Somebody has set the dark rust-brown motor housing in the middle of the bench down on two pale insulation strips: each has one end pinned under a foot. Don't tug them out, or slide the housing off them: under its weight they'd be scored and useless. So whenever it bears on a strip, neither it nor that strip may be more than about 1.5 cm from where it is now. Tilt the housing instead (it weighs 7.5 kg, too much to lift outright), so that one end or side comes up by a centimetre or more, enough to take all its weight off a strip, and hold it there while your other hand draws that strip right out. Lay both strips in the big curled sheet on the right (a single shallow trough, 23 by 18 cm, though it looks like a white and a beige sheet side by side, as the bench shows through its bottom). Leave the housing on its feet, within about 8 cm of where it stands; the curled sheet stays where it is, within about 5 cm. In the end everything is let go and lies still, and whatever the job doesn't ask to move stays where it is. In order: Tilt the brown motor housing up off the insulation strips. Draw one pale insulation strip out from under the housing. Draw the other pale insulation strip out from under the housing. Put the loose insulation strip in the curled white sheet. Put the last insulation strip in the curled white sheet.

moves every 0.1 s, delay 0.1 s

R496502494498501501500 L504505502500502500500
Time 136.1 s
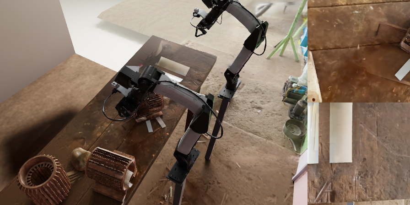C548 R565699568461588526552498585098 L469699420462589525554500584098

R493504488495501503500 L508510503501504501500
R483510472489503507495 L518523507502509502490
R475513459484505512495 L528528512504514505490
R467516444477508517493 L541539517506521505485
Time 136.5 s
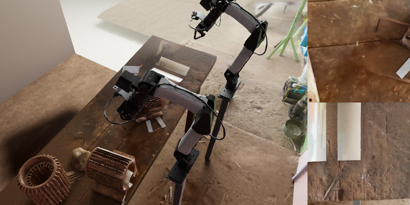C548 R561702563460589520552504585095 L471706420464590525557500582091

R464517435472511519495 L546546521508525506490
R462519429468513520492 L550553523508528505485
R462520427465514519494 L551554524508529504489
R464521427463514518493 L549552524507528504485
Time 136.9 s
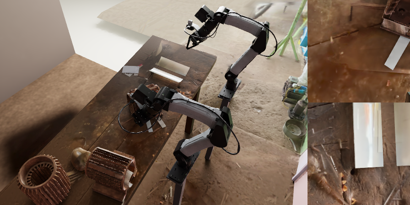C548 R548710543443582503551533579085 L485724425465586538574500568072

R466521428463514516495 L547549523507526504490
R467522429462514514492 L540540519507522503490
R468523431462514513495 L533533516506519502494
R470524437463514510493 L523521513505514502495
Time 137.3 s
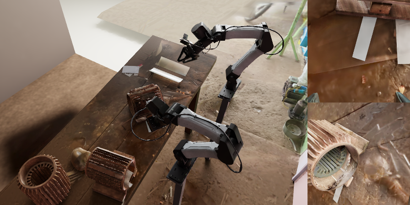C548 R533718518425564482543568559076 L499741430473583550588500547056

R472525442465514508495 L518514510504511501500
R475525456471514505495 L510505508504507501500
R479526466476513502500 L506500506504505501500
R485519481483512501500 L504497506504504500500
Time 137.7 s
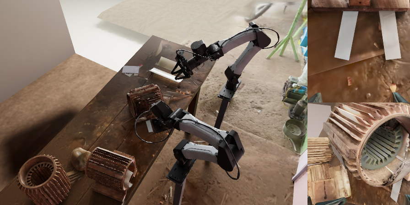C548 R523725496416543468534589530068 L503747432476582553592501540053

R489511489487510501500 L504497506503504500500
R494505498493508500500 L504497505503504500500
R496501501496506500500 L503496505503503501500
R497499503498504500500 L503497504503503501500
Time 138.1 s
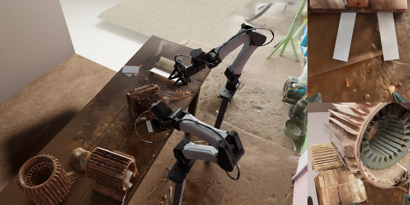C548 R520729491413539469535592516068 L503746433477581554592500539053

R498499502 L502499503
R498499502 L502500501
R498499502
R498499501
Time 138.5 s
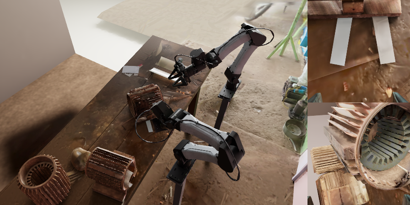C548 R520729491413538470536592514068 L504746434478580556593500537053

hold
hold
hold
hold
